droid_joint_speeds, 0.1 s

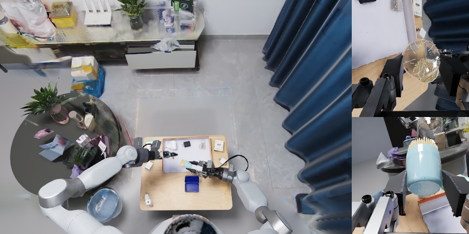R joints -47 64 -11 50 48 29 -70, 408 -24 183, 24 97 4, 94 -22 -25, 40. L joints 3 -37 65 -92 -123 26 1, 455 57 230, 20 -76 -62, -11 -65 75, 40. Camera 64 20 1535, 43 2 -90, 0 -100 -2

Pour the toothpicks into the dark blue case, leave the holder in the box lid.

[-0.11, -0.21, -0.10, 0.23, -0.38, 0.11, 0.27, 1.00, 0.01, -0.12, 0.08, -0.11, 0.18, -0.29, -0.53, 1.00]
